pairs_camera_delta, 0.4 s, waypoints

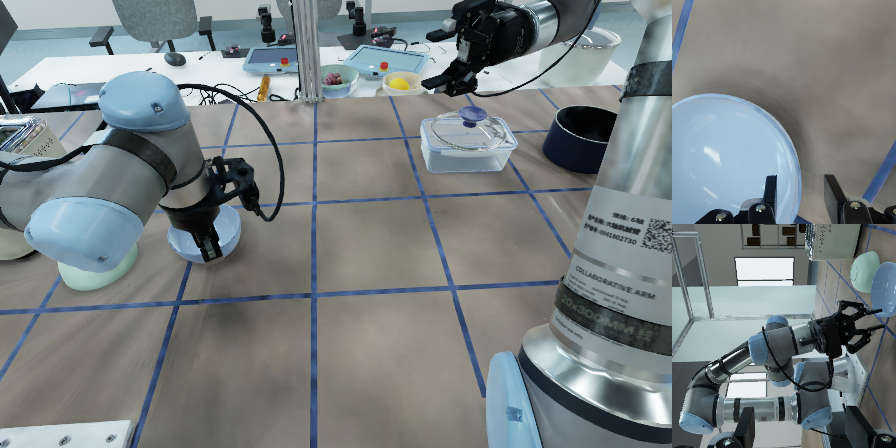R 140 -240 519, -88 40 -27, 8 67 74, 66. L -216 42 607, -9 53 85, 46 77 -43, 35. Camera 535, -3 -68 -73

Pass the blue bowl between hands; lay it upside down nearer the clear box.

R: grip=+1 | L: position x=-2 y=+12 z=+21 grip=-10
